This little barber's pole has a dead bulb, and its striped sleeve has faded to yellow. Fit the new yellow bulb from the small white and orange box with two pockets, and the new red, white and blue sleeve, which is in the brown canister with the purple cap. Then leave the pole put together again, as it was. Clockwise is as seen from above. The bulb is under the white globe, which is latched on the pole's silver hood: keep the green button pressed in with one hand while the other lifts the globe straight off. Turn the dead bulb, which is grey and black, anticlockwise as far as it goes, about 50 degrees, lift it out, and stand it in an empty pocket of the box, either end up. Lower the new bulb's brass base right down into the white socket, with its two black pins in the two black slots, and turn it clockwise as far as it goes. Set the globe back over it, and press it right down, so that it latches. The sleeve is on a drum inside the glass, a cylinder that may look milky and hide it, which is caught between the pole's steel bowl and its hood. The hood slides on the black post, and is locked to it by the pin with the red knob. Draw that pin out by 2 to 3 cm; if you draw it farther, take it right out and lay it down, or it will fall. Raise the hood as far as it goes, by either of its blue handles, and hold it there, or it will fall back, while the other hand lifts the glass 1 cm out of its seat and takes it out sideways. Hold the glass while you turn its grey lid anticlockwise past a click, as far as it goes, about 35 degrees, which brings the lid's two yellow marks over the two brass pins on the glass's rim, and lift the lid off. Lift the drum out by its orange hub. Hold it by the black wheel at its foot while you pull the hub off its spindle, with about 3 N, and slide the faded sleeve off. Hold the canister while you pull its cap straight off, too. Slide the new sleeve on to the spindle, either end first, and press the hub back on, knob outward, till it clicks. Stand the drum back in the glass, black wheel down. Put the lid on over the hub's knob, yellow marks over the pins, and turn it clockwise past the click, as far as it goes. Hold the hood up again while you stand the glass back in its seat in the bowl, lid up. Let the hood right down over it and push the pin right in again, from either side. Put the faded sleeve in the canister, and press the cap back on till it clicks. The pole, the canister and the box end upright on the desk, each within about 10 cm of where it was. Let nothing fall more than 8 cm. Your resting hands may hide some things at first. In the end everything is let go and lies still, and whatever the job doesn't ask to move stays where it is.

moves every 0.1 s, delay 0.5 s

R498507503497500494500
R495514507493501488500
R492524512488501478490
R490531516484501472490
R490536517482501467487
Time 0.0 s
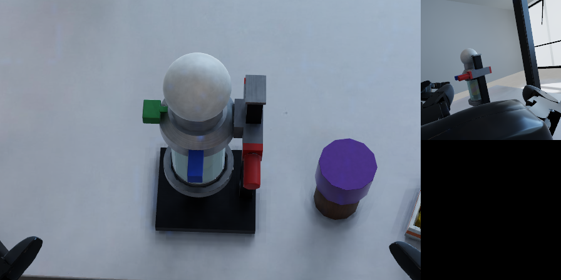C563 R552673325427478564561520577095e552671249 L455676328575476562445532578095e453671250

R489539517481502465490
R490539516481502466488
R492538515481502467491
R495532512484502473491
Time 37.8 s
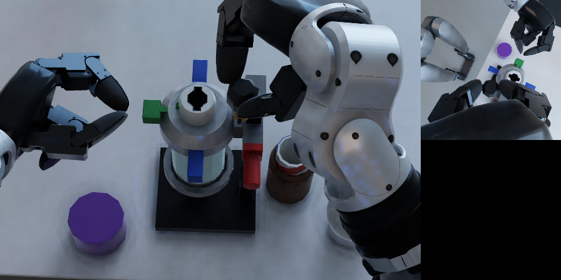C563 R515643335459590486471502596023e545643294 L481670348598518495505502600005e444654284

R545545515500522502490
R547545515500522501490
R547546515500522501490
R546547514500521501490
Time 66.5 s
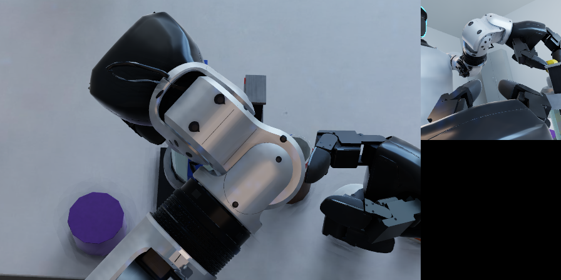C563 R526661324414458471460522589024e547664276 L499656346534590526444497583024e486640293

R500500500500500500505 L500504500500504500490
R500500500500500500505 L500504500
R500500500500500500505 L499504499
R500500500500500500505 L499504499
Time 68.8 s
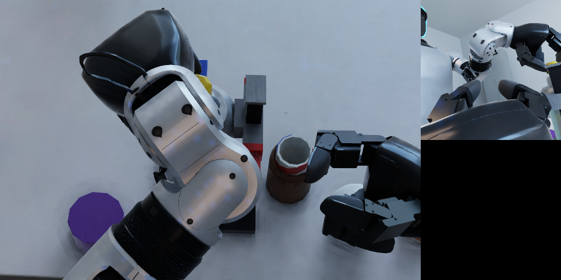C563 R526661324414458471460522589024e547664276 L499657347540590517469496595024e479647293

R500500500500500500505 L501500500500519499490
R500500500500500500505 L501500500500519499490
R500500500500500500505 L501500500499519499490
R500500500500500500505 L500501501499516499490
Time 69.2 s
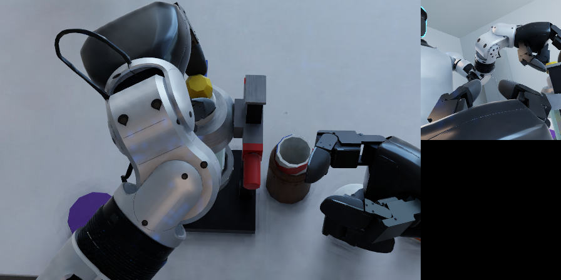C563 R526661324414458471460522589024e547664276 L499657347542590508492495600023e473649293

R500500500500500500505 L500501501499514498490
R500500500500500500505 L500500500499513498490
R500500500500500500505 L500500500500513498490
R500500500500500500505 L500500501500512498490
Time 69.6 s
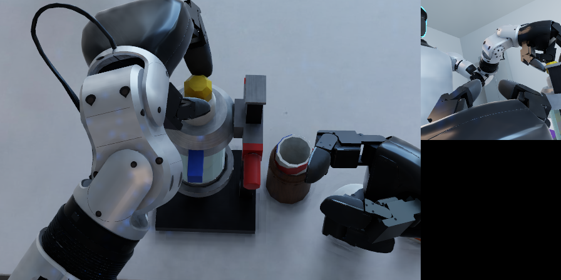C563 R526661324414458471460522589024e547664276 L499657347542591498515495599023e469650293

R500500500500500500505 L500500500500500500490
R500500500500500500505 L500500500500500500490
R500500500500500500505
R500500500500500500505
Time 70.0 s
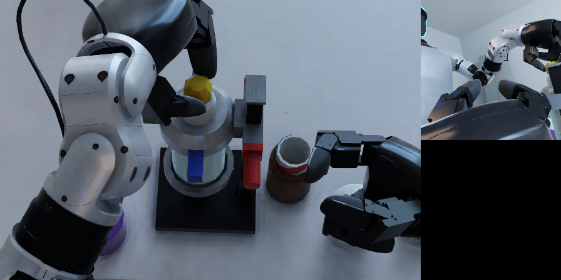C563 R526661324414458471460522589024e547664276 L499657347541591491531495595023e466650294

R500500500500500500505
hold
R504507503501503489511
R508513505502507479511
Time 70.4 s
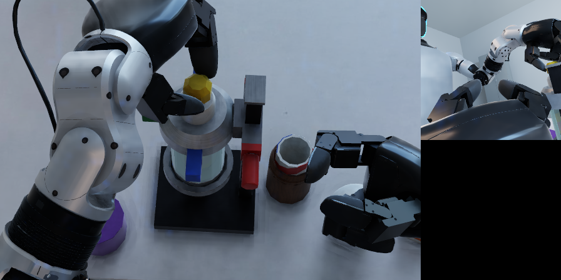C563 R526661324414458471460522589024e547664276 L499657348540591490534495594023e465649294

R512521508503511467518 L500500500500500499514
R515525510503514461516 L500500500500500500507
R517526512503515458522 L500500500500500500518
R518527512503515457518 L500500500500500500516
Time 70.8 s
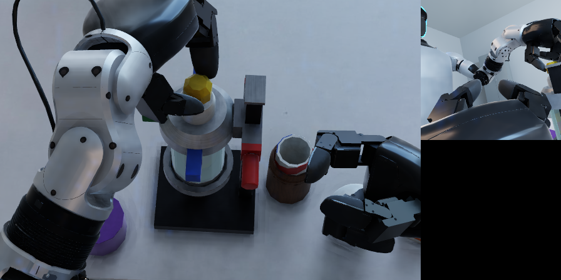C563 R526661324413460471460523589025e547664276 L498657348541591490535495594023e465649294

R518527512503516457523 L499488501501500500514
R518527512504516456519 L497475502501500500510
R519527512504516456523 L484475493500497496507
R521527512504516456519 L471480485498494491506
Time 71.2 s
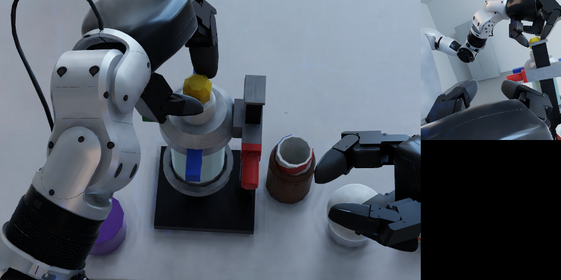C563 R531669327401502484486532593038e550664274 L498657348541591489534495594026e465649294

R522527512504517456523 L460494474497491486506
R522526512504517456519 L455503468496489483505
R519522511503514461520e490498508 L452509465496488482505
R518519509503512465516e488498508 L452506467497488482505
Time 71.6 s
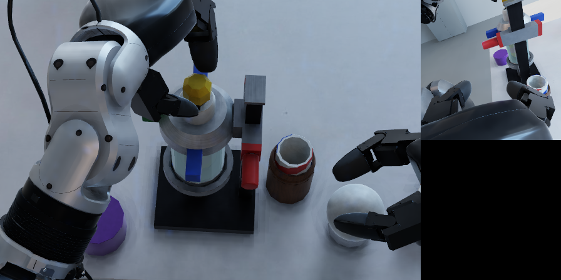C563 R536678330414550501518529594055e551664274 L497653347541590488534497594034e463650293

R513511505502508478512 L461504473499491485505
R510505503501505489509 L469502479500492488505
R507499502501503495507 L483498489501496493500
R504498502501502497506 L492496496501498497500
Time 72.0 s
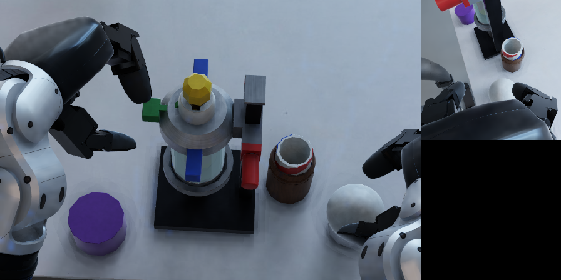C563 R541687334449585514544511589071e549665275 L480657336558580486521502598035e454657286

R504498502502501498506 L497496500
R504498502501501498505 L498498501
R503498502501501499505 L498498501
R502499500500501499505 L499498501
